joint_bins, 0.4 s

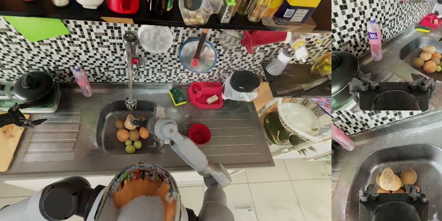R joints -26 78 -24 113 122 -39 82, 426 150 185, 36 53 -77, 37 -84 -41, 72. L joints 135 -40 -113 -92 -40 23 76, 304 578 280, 71 -41 -57, -50 -86 -1, 102. Camera -2 -3 1113, 50 2 -87, 23 -97 11

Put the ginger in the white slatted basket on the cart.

142 125 116 123 137 140 123 182 128 128 128 128 128 128 128 255
